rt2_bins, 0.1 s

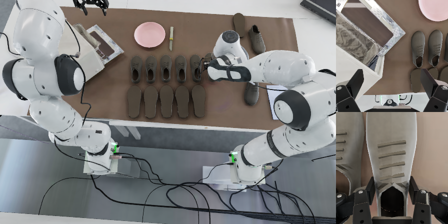R 461 -201 52, 13 1 -99, 10 -99 0, 51. L 555 409 332, -8 -3 -100, 0 -100 3, 88. Camera -180 20 1085, 33 2 -94, 6 -100 0

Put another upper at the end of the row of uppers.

0 128 128 125 127 129 128 221 128 128 128 128 128 128 0
